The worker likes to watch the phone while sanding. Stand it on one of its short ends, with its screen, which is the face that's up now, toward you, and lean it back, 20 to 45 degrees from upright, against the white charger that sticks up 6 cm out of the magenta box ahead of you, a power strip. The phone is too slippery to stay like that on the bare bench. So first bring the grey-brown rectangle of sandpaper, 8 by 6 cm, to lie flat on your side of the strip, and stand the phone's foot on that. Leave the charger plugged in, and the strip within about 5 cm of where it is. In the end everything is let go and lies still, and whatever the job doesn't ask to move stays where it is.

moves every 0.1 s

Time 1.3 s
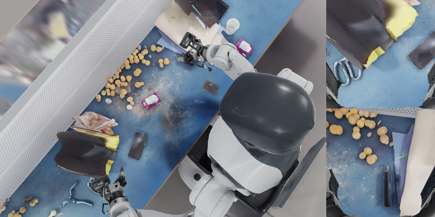C581 R522804374427557538547502588121e628800309 L439800224460559570587502549121e539785170

R504501495499500498495
R508501491499500496500
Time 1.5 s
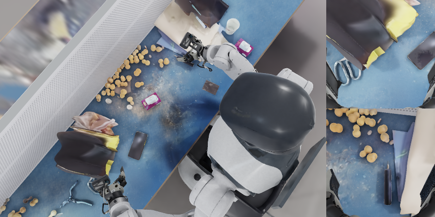C581 R523805373428559537547502588118e628800309 L439800224460559570587502549121e539785170

R517502482498499493484
R524505474497499490487
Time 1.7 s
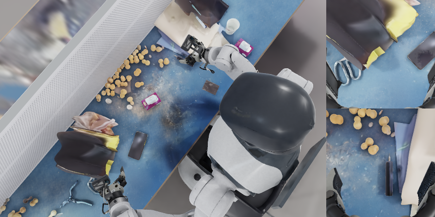C581 R527806369432564536547501588108e630800308 L439800224460559570587502549121e539785170

R531509466495499488474
R535513460493498486480
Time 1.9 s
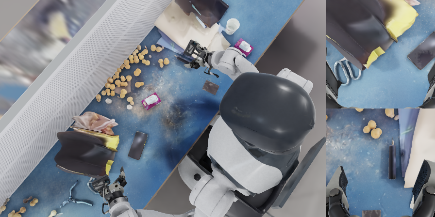C581 R534808362438572532546500589093e633799306 L439800224460559570587502549121e539785170

R537518460493498485470
R536521461493499486479e528492498
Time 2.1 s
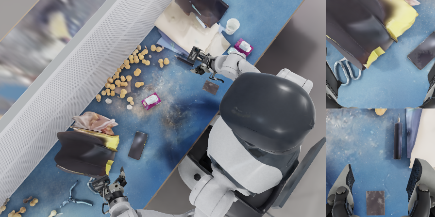C581 R542812354446579528546500589074e638798305 L439800224460559570587502549121e539785170

R535527461492499485470e537487516
R535530463493498484479
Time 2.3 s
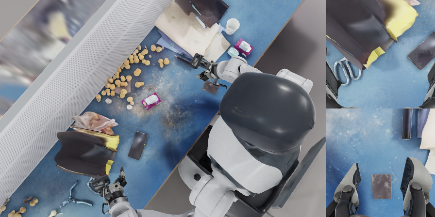C581 R548817345454586522547503588055e645794310 L439800224460559570587502549121e539785170

R534534466494497484470e541467569
R534538470495495483480
